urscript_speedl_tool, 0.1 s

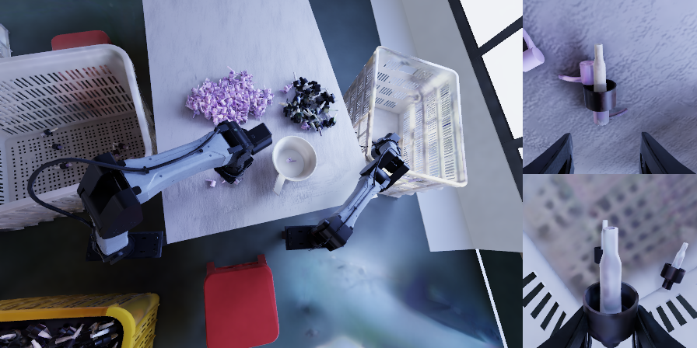R 695 980 372, 18 98 9, 73 -7 -68, 29. L 2 659 190, 1 100 1, 67 -1 74, 44. Camera 1157, 13 95 27, 99 -14 0

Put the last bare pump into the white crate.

speedl(in_tool([-0.001, 0.001, -0.004, 0.00, 0.00, 0.00]), a=5) # right
rq_move(209) # right
speedl(in_tool([0.000, 0.000, 0.000, 0.00, 0.00, 0.00]), a=5) # left
rq_move(139) # left
